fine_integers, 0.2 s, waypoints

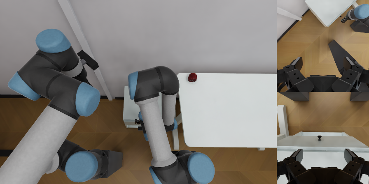R 289 -35 -184, 3 -4 -100, -1 100 -4, 85. L 321 250 401, -2 -1 -100, -67 -74 2, 85. Camera 44 17 983, 41 0 -91, 1 -100 1
28927,-3470,-18374,-190,31126,-549,8465,32099,25022,40090,29154,-11292,-309,8495

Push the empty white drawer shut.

28523,-3473,-16667,-79,31441,-5,8500,32096,25022,40084,29154,-11292,-311,8492
